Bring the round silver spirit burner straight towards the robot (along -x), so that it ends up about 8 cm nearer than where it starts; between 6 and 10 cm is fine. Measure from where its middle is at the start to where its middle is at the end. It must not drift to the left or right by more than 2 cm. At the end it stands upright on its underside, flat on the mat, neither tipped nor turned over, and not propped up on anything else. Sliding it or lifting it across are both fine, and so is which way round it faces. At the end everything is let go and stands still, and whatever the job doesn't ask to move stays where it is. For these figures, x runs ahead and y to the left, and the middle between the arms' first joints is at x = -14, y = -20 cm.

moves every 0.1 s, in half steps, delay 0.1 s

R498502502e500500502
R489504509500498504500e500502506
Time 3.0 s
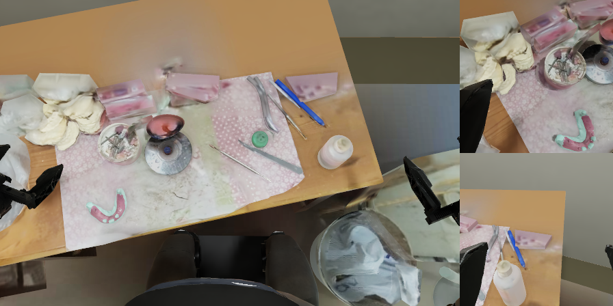C576 R565634285465528590594509534082e554641214 L428641285532563571593493464082e420626214

R479510521500494508500e497504514
R464516534497490514500e497506522
R449522543495486518500e494508528
R433526550493482520500e494508534
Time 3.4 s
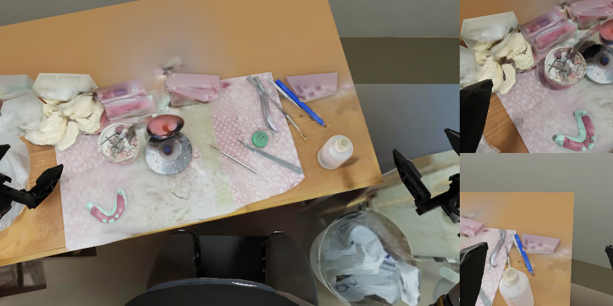C576 R561636289460526588592513537082e554642217 L428641285532563571593493464082e420626214

R417530553491478520500e490510539
R399532554489476519500e487510543
R385534555485472517500e485508547
R371534551483468513500e485506553
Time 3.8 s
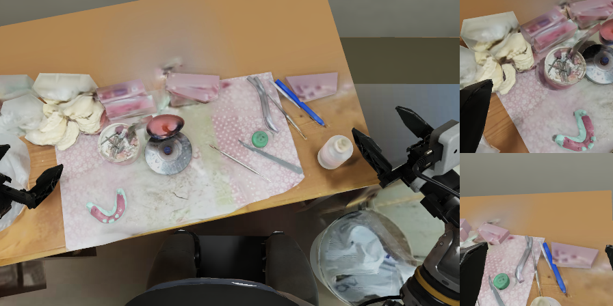C576 R547640299447526581584525547082e552643224 L428641285532563571593493464082e420626214

R357536542481464509500e483504555
R346538529482462503500e479502555
R341538517480460497500e477498557
R341538505482460491500e477494557
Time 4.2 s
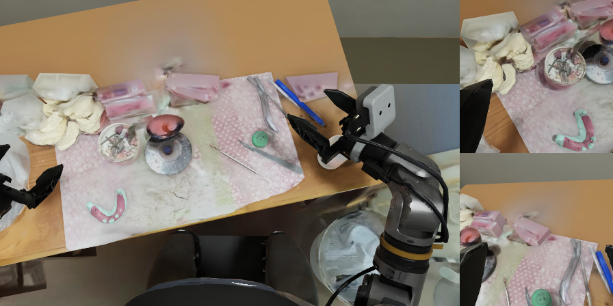C576 R519647307429532563571535562082e548643235 L428641285532563571593493464082e420626214

R346540491483458483500e475492557
R353542477485458477500e473488555
R366546466490460471500e473486553
R382548459494462466500e473484547
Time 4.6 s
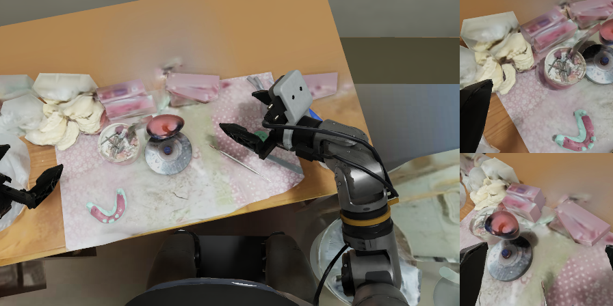C576 R497654305422545544560533573082e545642244 L428641285532563571593493464082e420626214

R399548454498464464500e473484545
R416548455502466462500e473482543
R434548458504470462500e474482537
R450542465508472462500e476482535
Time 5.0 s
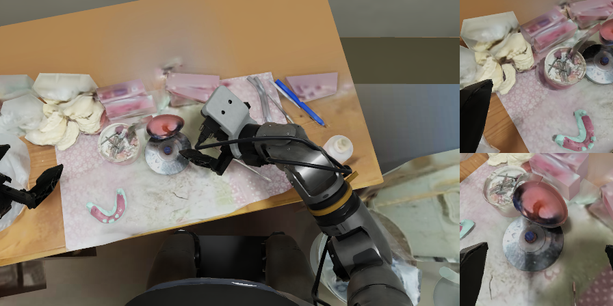C576 R480664297429565527549519585082e540639252 L428641285532563571593493464082e420626214

R464538470510476465500e478482529
R475532477510480469500e481484525
R483524483509484477500e483486519
R489514489509488482500e487490515
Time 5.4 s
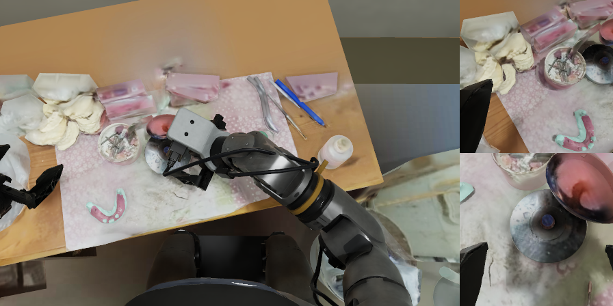C576 R476670293439576522541507591082e538636256 L428641285532563571593493464082e420626214

R490504495507492488500e491492512
R492496502504496496500e492494508
R490492503
R492490506
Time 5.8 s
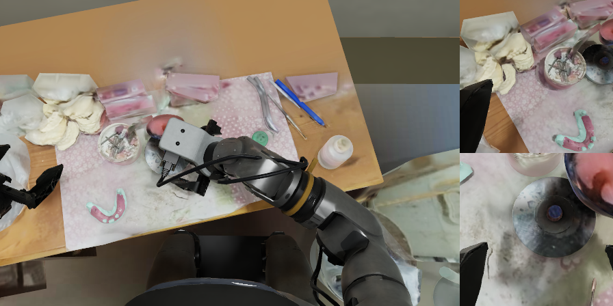C576 R476673291444580521538503592082e537636257 L428641285532563571593493464082e420626214

R492490506
R490488505
R494490506
R496492506
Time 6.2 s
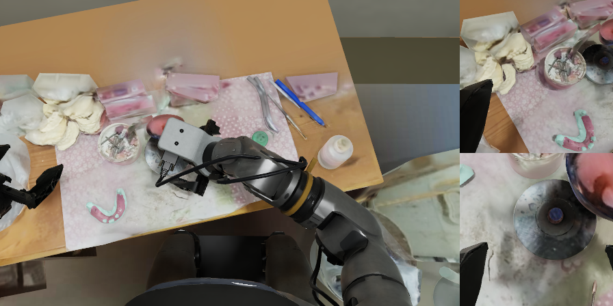C576 R475673291443579521538503593082e536636257 L428641285532563571593493464082e420626214

R498494504
R500496504
hold
hold
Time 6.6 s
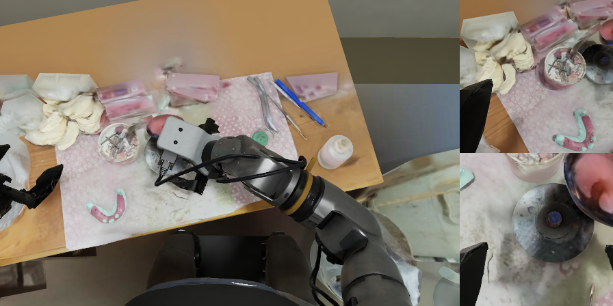C576 R475672292443579522538502593082e536635258 L428641285532563571593493464082e420626214

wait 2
R487518511500498500475
R479532519500498500475
R479540521500500498487
R485540515500500496476
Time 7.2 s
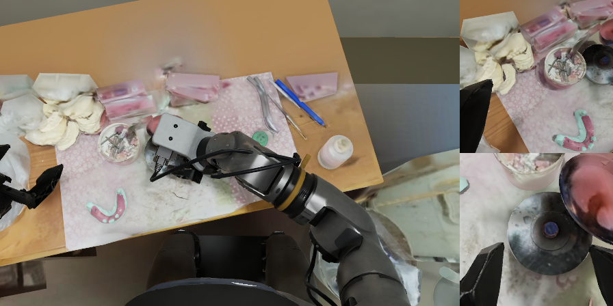C576 R471675294442578522537502593058e533635258 L428641285532563571593493464082e420626214

R487534511500500498477
R489530509500500498488
R490524507
R494518506
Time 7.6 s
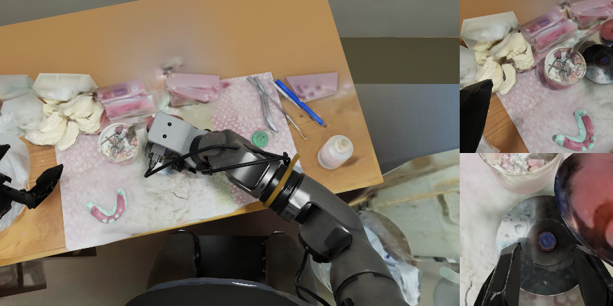C576 R469680297442579522538502593036e530635259 L428641285532563571593493464082e420626214

R496518502
R494518502
R490516501
R494514500
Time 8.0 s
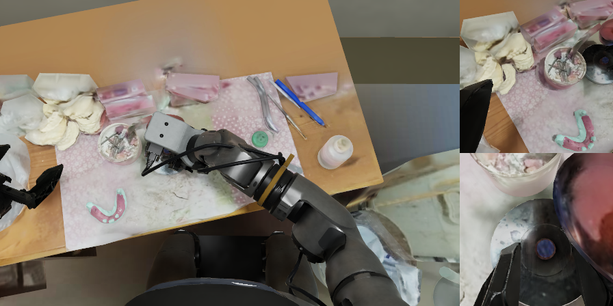C576 R467682297442579522538502593036e528634259 L428641285532563571593493464082e420626214

R498512500
R498510500
R498508498500498498465
R500506496500498498465
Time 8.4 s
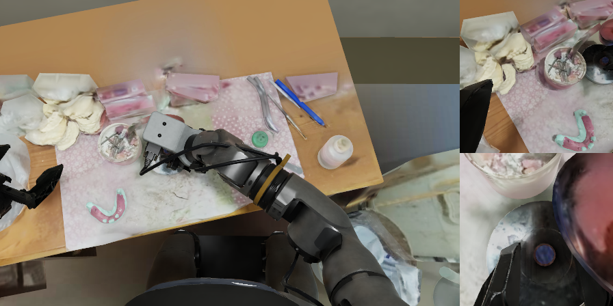C576 R467683298442579522538502592028e526634259 L428641285532563571593493464082e420626214

R500504496500498498480
R500504498500498498487
R500504496500498498487
R502504498500500498487
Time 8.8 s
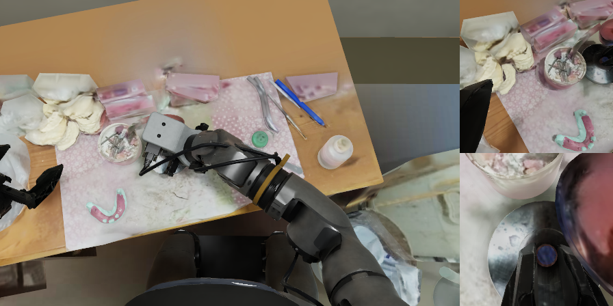C576 R467683298442579522537502593014e526634259 L428641285532563571593493464082e420626214

R502504496
R502504496
R502502498
R502504498
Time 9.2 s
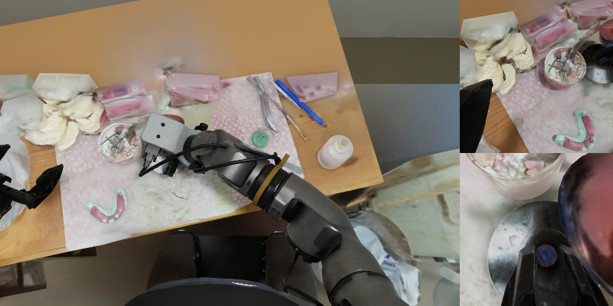C576 R467683298442579522537501593014e526634259 L428641285532563571593493464082e420626214

R502504498
R502502498
R502502498
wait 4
R500492494
R501482488
R500476462
R493472442
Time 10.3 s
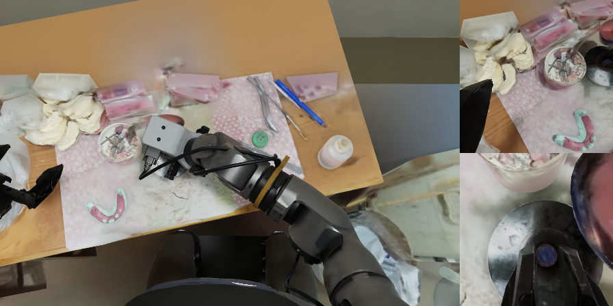C576 R468683295445581522538501593014e527635258 L428641285532563571593493464082e420626214

R486472457504498506490
R484474463506496506490
R488482465506498506490
R488486457504498506490
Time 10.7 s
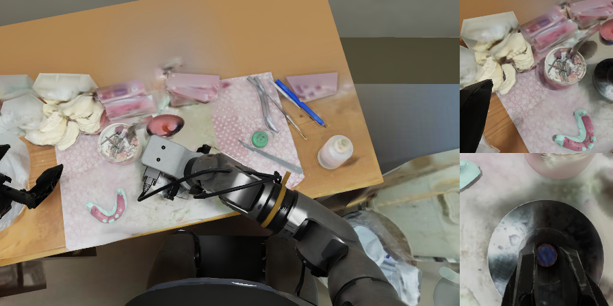C576 R468682286445581521538502592014e530639254 L428641285532563571593493464082e420626214

R486484467506498506490
R487484483506496504490
R487488487506496504490
R487492489506498506490
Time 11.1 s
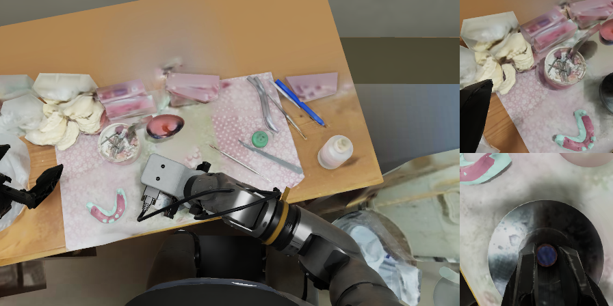C576 R468682280445581520538502593014e531641250 L428641285532563571593493464082e420626214

R487494487504498506490
R486494491506498506490
R488490497506498506490
R488496501506498506490
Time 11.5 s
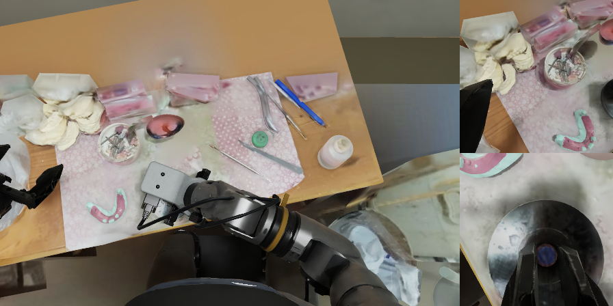C576 R468683277445581520538502593014e531642248 L428641285532563571593493464082e420626214

R488500501504498506490
R490504503504498506490
R494504504
R496504502
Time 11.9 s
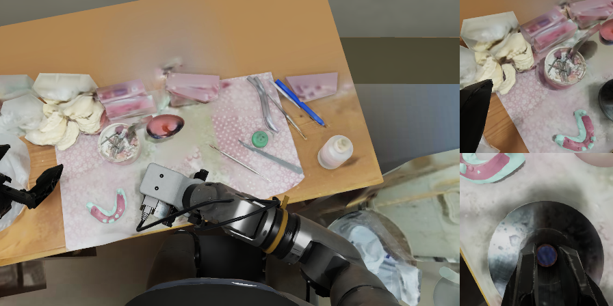C576 R467683277443579521537502593014e531642248 L428641285532563571593493464082e420626214

hold
hold
hold
hold
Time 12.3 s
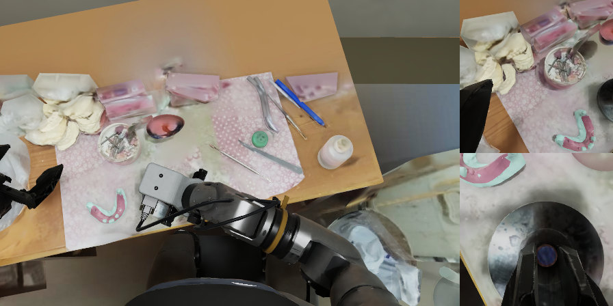C576 R466683277442579521537502593014e531642248 L428641285532563571593493464082e420626214

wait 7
R502502500500500498516
R502502500500500498516
R500502500500500500512
R496496504
R496496504
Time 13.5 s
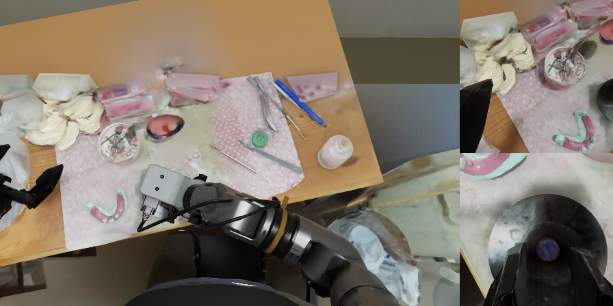C576 R467684277443580520537502593028e531642248 L428641285532563571593493464082e420626214

R496496502
R498496502
R504478498504500504521
R512460495504500506521
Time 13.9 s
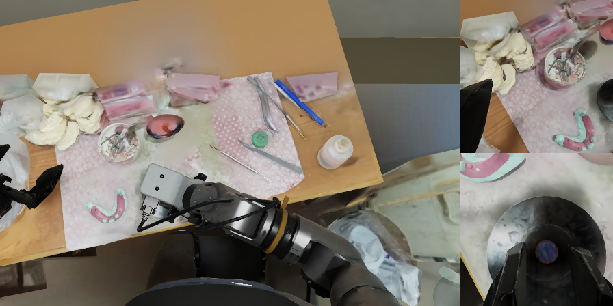C576 R467684277443579521537502593033e532643247 L428641285532563571593493464082e420626214

R531436488507500516532
R547422481509500525522
R549420477508500529523
R541420476510498531514
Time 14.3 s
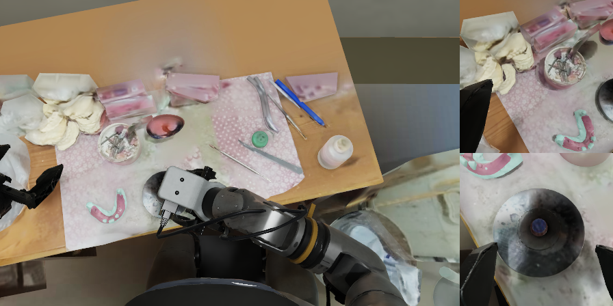C576 R474675275437573525538500593071e540643244 L428641285532563571593493464082e420626214

R523446485507498522507
R504468494505498512500
R492484500502498506500
R498494500
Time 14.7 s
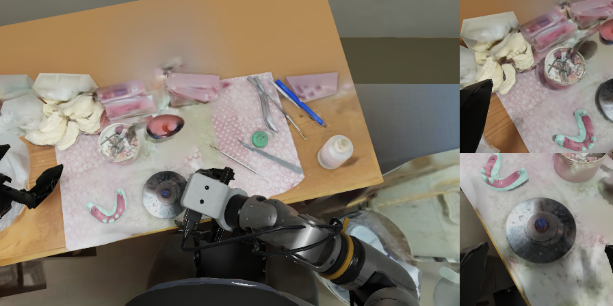C576 R478667273430565528537501593081e548642239 L428641285532563571593493464082e420626214

hold
hold
hold
hold
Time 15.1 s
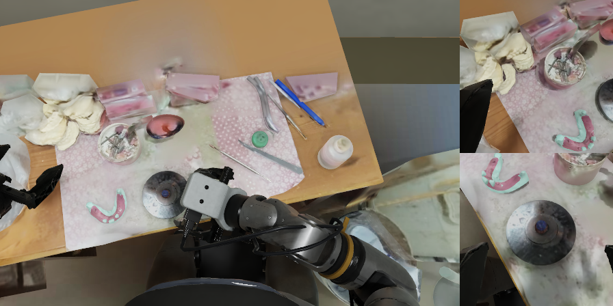C576 R478667273429565528537501593081e548642239 L428641285532563571593493464082e420626214

hold
hold
hold
hold
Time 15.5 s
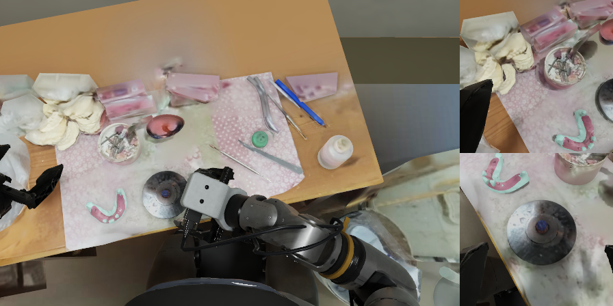C576 R478667273429565528537501593081e548642239 L428641285532563571593493464082e420626214

hold
hold
hold
hold
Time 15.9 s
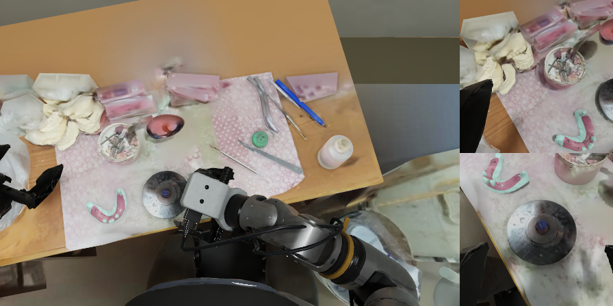C576 R478667273429565528537501593081e548642239 L428641285532563571593493464082e420626214

hold
hold
hold
hold
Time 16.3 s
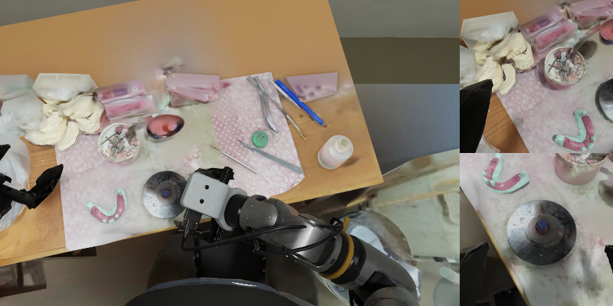C576 R478667273429565528537501593081e548642239 L428641285532563571593493464082e420626214

done
